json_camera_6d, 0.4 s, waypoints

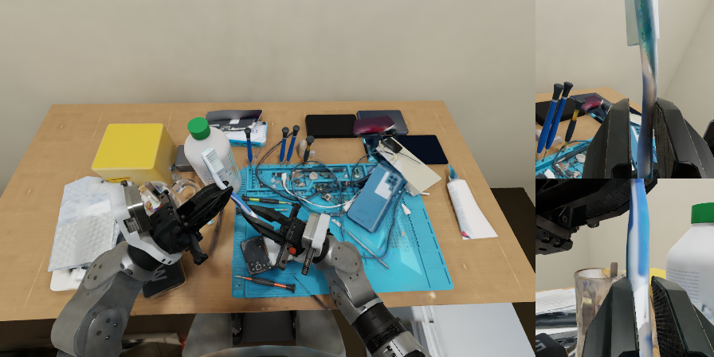R -27 55 350, -86 -49 -14, 39 -81 43, 9. L -61 14 298, 76 -64 11, 53 52 -67, 10. Camera 501, 2 -46 -89
{"right": {"position": [-0.027, 0.055, 0.350], "rotation": [0.327, -0.315, -0.891, 0.394, -0.812, 0.431], "gripper": 0.009}, "left": {"position": [-0.061, 0.014, 0.298], "rotation": [-0.370, -0.570, -0.734, 0.532, 0.517, -0.670], "gripper": 0.010}}

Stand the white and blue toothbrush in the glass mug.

{"right": {"position": [-0.028, 0.055, 0.352], "rotation": [0.326, -0.317, -0.890, 0.392, -0.812, 0.433], "gripper": 0.024}, "left": {"position": [-0.059, 0.015, 0.296], "rotation": [-0.372, -0.565, -0.736, 0.523, 0.528, -0.669], "gripper": 0.000}}
